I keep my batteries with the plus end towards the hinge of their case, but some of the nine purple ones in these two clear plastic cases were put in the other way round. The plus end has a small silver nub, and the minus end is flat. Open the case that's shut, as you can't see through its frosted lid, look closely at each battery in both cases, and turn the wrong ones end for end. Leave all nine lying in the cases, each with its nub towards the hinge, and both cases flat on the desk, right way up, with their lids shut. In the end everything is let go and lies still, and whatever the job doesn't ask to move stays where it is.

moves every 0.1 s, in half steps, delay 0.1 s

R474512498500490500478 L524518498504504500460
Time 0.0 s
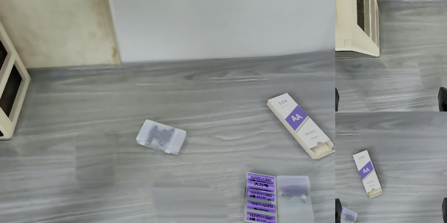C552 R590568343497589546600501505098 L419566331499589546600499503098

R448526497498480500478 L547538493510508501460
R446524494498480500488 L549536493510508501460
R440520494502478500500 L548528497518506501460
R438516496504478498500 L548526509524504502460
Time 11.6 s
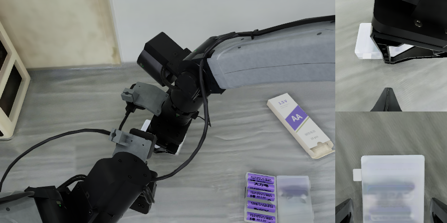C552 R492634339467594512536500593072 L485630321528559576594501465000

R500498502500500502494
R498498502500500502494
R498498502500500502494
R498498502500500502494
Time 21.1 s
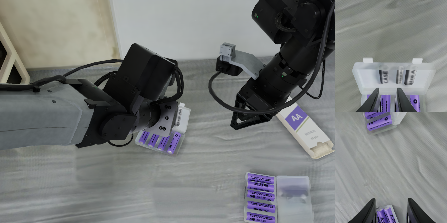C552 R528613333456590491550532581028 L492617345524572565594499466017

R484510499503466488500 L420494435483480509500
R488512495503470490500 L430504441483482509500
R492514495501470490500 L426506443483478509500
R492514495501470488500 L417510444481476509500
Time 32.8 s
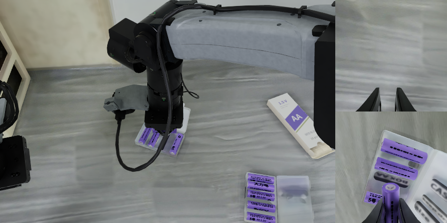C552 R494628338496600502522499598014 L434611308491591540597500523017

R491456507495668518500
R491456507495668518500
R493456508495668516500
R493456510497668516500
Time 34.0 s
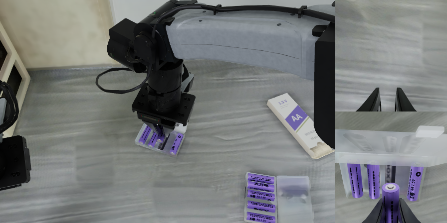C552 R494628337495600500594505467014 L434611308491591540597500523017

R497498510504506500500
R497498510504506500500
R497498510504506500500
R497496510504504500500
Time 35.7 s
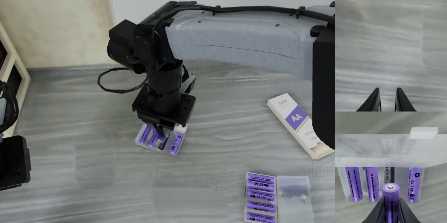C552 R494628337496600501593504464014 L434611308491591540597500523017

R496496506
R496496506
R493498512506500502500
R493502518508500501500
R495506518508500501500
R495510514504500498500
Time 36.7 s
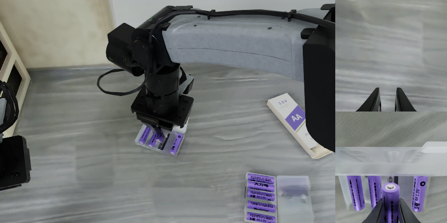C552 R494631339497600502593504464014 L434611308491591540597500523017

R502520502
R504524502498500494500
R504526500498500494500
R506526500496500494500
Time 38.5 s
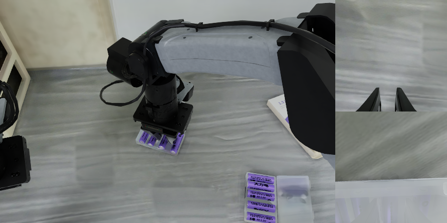C552 R495637339503600501593497464027 L434611308491591540597500523017

R502502506504500498495
R502502506502500498493
R502502504
hold
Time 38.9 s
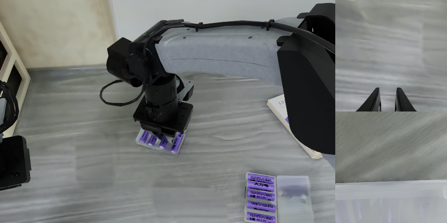C552 R495637340504600502593498464018 L434611308491591540597500523017

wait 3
R498482506504500504500
R495462508507500509500
R491440509511500513500
R489418511515500517500
R489406513517500519500
R489402511517500521500
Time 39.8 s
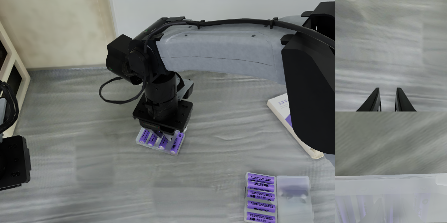C552 R494633341501600505593501464018 L434611308491591540597500523017

R471428510512498525506
R457454507508498527506
R458470505504498524500
R454474503502498524500
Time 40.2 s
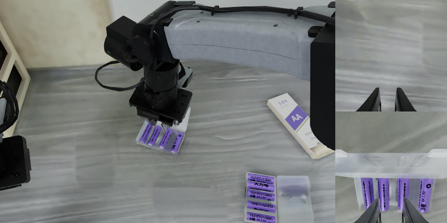C552 R491628342493599509593510464023 L434611308491591540597500523017

R452476501502498524500
R452478499500498524500
R456482499501498522500
R460484499501498520500
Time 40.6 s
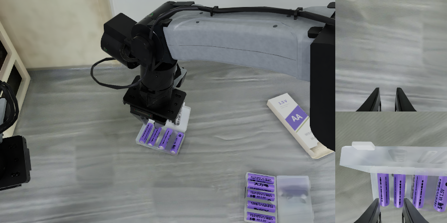C552 R487627343486599510592516465023 L434611308491591540597500523017

R466484500501498516500
R474492498499498512500
R480498497497498508500
R484504497498498506500
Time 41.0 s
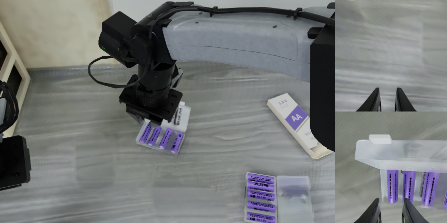C552 R485627343483598510592519465023 L434611308491591540597500523017

R486504497
R486498495498498506500
R486494497500498506500
R486494495500498506500
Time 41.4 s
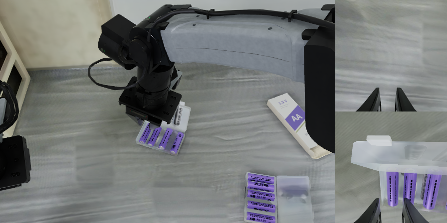C552 R485629342484598509592518465023 L434611308491591540597500523017

R486494497500498506500
R486494497500498506500
R488494497500500506500
R486492497500500506500
R488492497500498506500
R488492497500498506500
R486492497500498506500
R486492497499498508500
R486492497499498508500
R488492497500498506500
R488492497500498506500
R488492497500498506500
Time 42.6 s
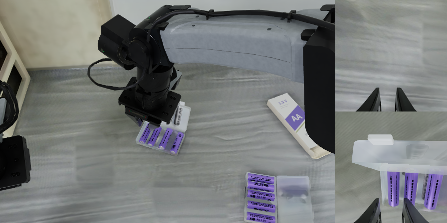C552 R485628343484598509592518465023 L434611308491591540597500523017

R488492497500498506500
R488492497500498506500
R488492497500498506500
R488492497500498506500
R488492497500498506500
R490492497500498506500
R490492497
R494494498
R496494500
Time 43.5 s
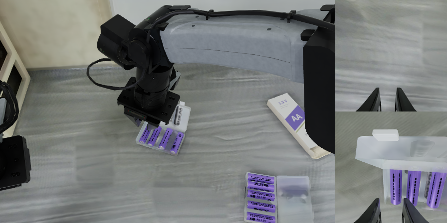C552 R484628342482598508592520465023 L434611308491591540597500523017

R496494500
R498494500
R498494500
R498494500
R498494500
R498494500
R498494500
R498494500
R498494500
R498498502502500500495
R498500506504500500495
R500504506502500500495
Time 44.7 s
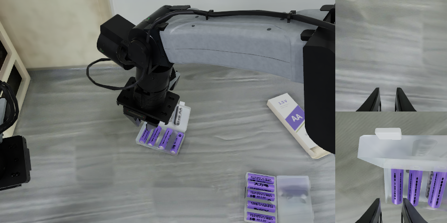C552 R484628342482598508592520465019 L434611308491591540597500523017

R500510504
R502514504500500496500
R504520502
R506524500498500494500
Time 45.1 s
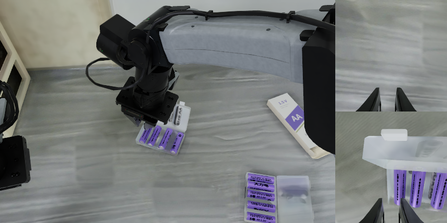C552 R483629343482598508592520465017 L434611308491591540597500523017

R506522500
R506522500498500494500
R508526499498500494500
R508524499498500494500
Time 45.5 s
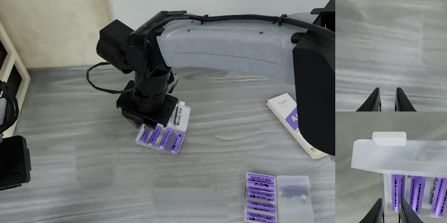C552 R483632342483598507592518465017 L434611308491591540597500523017

R508522499498500494500
R508522499498500494500
R508524499498500494500
R508524499498500494500
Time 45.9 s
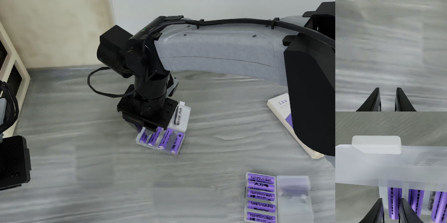C552 R484635342485599506592517465017 L434611308491591540597500523017

R508522499498500494500
R508522499498500494500
R508522499498500494500
R508522499498500494500
R508522499498500494500
R508520499498500494500
R508520499498500494500
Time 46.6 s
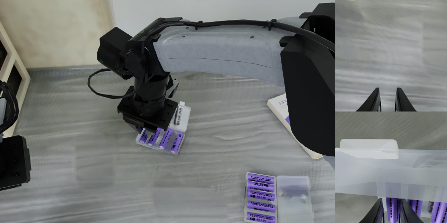C552 R484636342485599506592516465017 L434611308491591540597500523017

R506512498
R506512498
R506512498
R506512498
R506512498
R506512498
R506512498
R506512498
R506512498
R506512498
R506512498500500496495
R506512498500500496495
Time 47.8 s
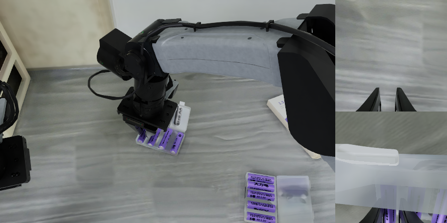C552 R483636342485599506592516465015 L434611308491591540597500523017

R508512499498500496494
R510512499498500496495
R510512499498500496495
R510512499498500496495
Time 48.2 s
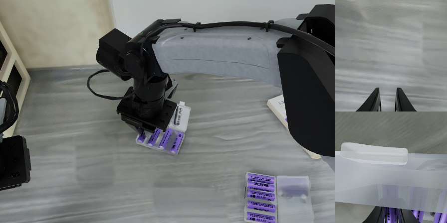C552 R483635342485599506592516465013 L434611308491591540597500523017

R510512497498500496506
R510512497
R510512497
R510512499
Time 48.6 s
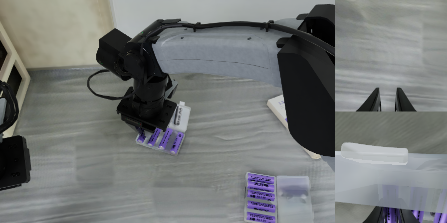C552 R483635342485599506592516465013 L434611308491591540597500523017

R508512497
R508512497
R508512497
R510512497
R508512497
R508512497
R508512499
R510512499
R508512497
R504478500504500502500
R500442504507500509500
R497410508513500515500
R493380508517500521500
R493370510519500523500
R489366511518500525500
R491382507517500521500
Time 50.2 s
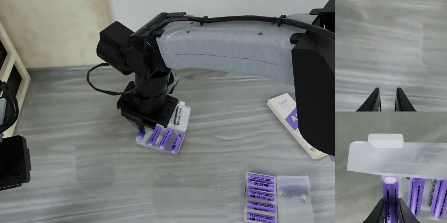C552 R483628343481598510591521466013 L434611308491591540597500523017

R494402506513500519500
R496418504521456509500
R496422504532414502500
R496422504540378497500
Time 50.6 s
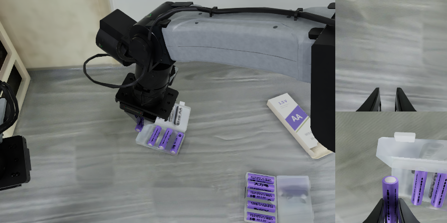C552 R483626343480597512595522480013 L434611308491591540597500523017

R496422504545360493500
R496422504547350491500
R496422504549346491500
R494420504549342491500
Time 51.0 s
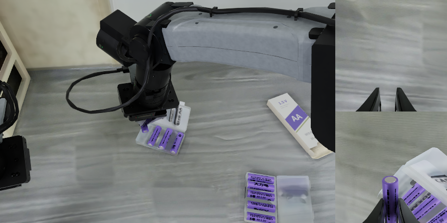C552 R483626343480597511587512548013 L434611308491591540597500523017

R494420504549342491500
R492420503549342491500
R492420503549342491500
R492420501549340491500
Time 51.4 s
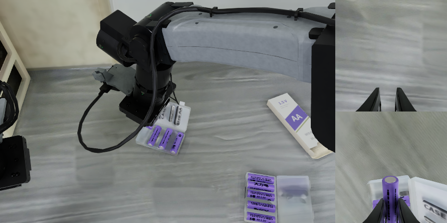C552 R484626343481598512530495595013 L434611308491591540597500523017

R490420501547340491500
R490420501547340491500
R490420499547340491500
R488420499547340493500
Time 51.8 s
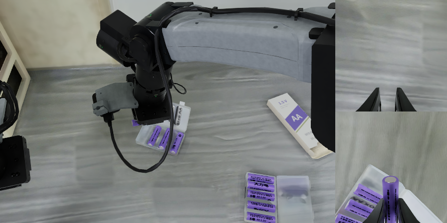C552 R484626344483598513455481587013 L434611308491591540597500523017

R488420499545340493500
R490434499532382498500
R490446497520426501500
R490456497510460507500
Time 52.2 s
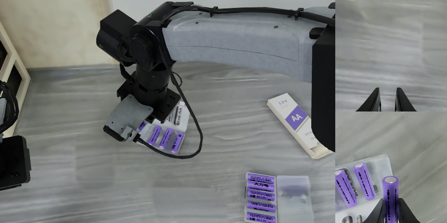C552 R484626344483598513412479542013 L434611308491591540597500523017

R490462497505480508500
R488462497503488510500
R490468497501492510500
R492474497499494508500
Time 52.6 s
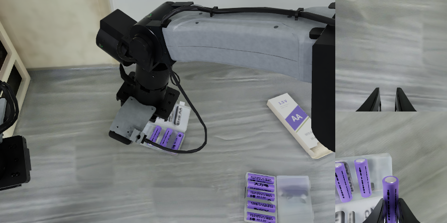C552 R483626344482597514409478535013 L434611308491591540597500523017

R492480495498496506500
R492484495498498506500
R492484495498498506500
R492474495497498508500
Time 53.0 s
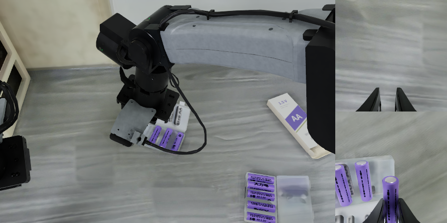C552 R484628344484598512408480535013 L434611308491591540597500523017

R492468495499498508500
R492466497499498510500
R492466497499498510500
R490466495499498510500
R490466497499498510500
R490466497499498510500
R492466497499498510500
R490466497499498510500
R490466495499498510500
R490466497499498510500
R490466497499498510500
R492466497499498510500
R494470494497498508500
R497472492498498506500
R497478492496498504500
R499484492496498504500
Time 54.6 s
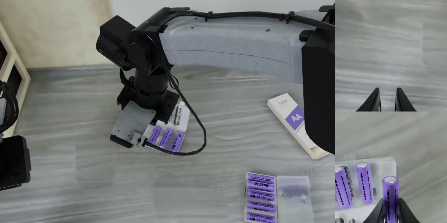C552 R484629344484598512408481535013 L434611308491591540597500523017

R499486492496498504500
R496484494496498504500
R497484492496498504500
R497488492496500504500
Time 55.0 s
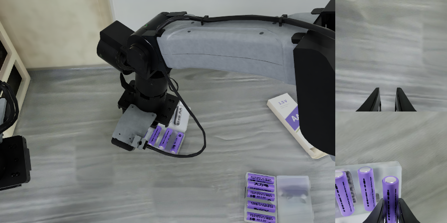C552 R484632344486599510408484535013 L434611308491591540597500523017

R497492492494500504500
R499500492494500502500
R501510490492500499500
R501518490490500497500
R501522488490500497500
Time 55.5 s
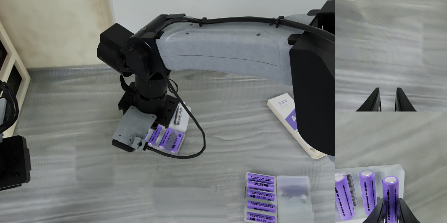C552 R485635343489599509408486535013 L434611308491591540597500523017

R501504490492500499500
R499504490492500501500
R499504490492500501500
R501504490492500501500
R499504490492500501500
R502504496496500500500
R504504502500500498500
R504504502
R504504500
R504504500500500498514
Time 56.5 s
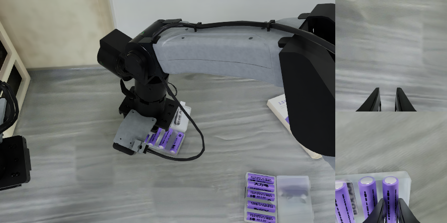C552 R485635343489599509407486535013 L434611308491591540597500523017

R504504500500500498505
hold
R500492496498500502495
R498492496
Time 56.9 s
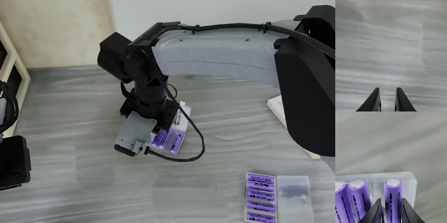C552 R486637344491599510407488536018 L434611308491591540597500523017

R498492496
R498492496
R494468500501500508500
R492444503505500512500
R490418505509500517500
R488392507513500521500
R486378507514500525500
R486370507516500525500
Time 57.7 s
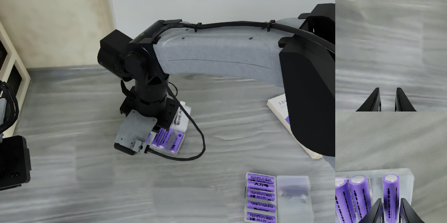C552 R485633344488599512408484535018 L434611308491591540597500523017

R494400504513500521500
R502432498509500515500
R508456497505500512500
R508460497505500510500
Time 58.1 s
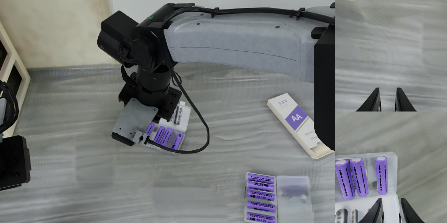C552 R486628344485598514408481535018 L434611308491591540597500523017

R504452500507500514500
R500444502509498517500
R496440506509498517500
R491438507509498517500
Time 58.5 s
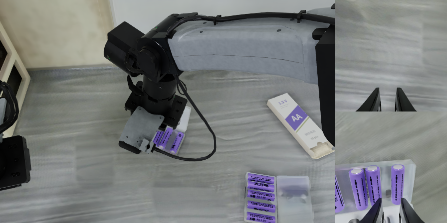C552 R488630342486598514408482535018 L434611308491591540597500523017

R489440509509500515500
R491440507507500514500
R491440507507500514500
R493440508507500514500
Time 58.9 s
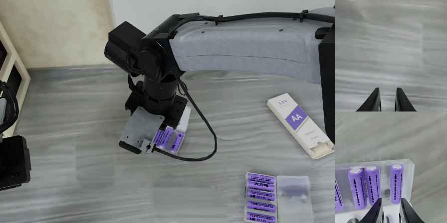C552 R488630342485598514408481534018 L434611308491591540597500523017

R493440508507500514500
R494440506507500514500
R493438508507500514500
R493438508507500514500
R491438507507500514500
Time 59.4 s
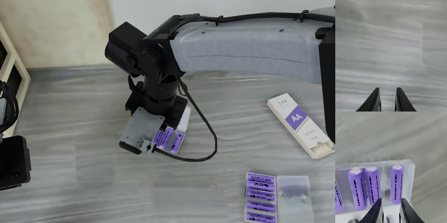C552 R488630342485598515408481534018 L434611308491591540597500523017

R491438507507500512500
R491438507507500512500
R493438508507500512500
R500500500500500500500
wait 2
R500490502
R498482504
R496480504
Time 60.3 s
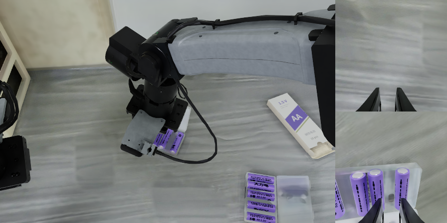C552 R488632342486598514408482534018 L434611308491591540597500523017

R494466506503500508500
R489436509507500514500
R487420511509500517500
R487422511509500517500
R487424509509500517500
R487428509507500516500
R489434509507500514500
R489436509507500514500
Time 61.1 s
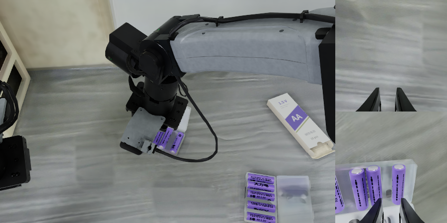C552 R488630342485598515408481534018 L434611308491591540597500523017

R489436509507500514500
R489436509505500514500
R489436507505500514500
R489436509507500514500
R489436509507500514500
R489436509507500514500
R489436509505500514500
R489436507507500514500
R489442507505500512500
R492454505503500510500
